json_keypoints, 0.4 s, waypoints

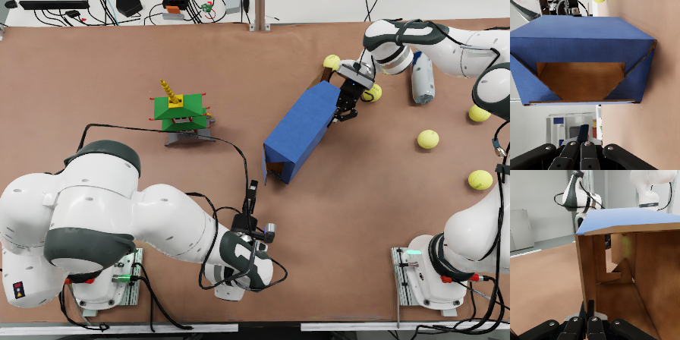R 432 -221 118, -77 58 -26, 60 80 -3, 4. L 221 36 105, 97 -22 -9, -8 5 -100, 0. Camera -81 21 1039, 35 1 -94, 0 -100 -1
{"right": {"points": [524.9, -289.8, 149.6, 424.6, -230.3, 118.5, 439.1, -211.2, 117.7]}, "left": {"points": [104.5, 61.7, 115.8, 220.4, 36.3, 95.2, 222.0, 35.3, 115.1]}}

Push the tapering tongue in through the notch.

{"right": {"points": [521.9, -287.4, 146.4, 422.8, -225.7, 116.4, 435.0, -209.9, 115.6]}, "left": {"points": [123.3, 28.3, 117.0, 238.2, -2.2, 97.6, 239.6, -3.0, 117.6]}}
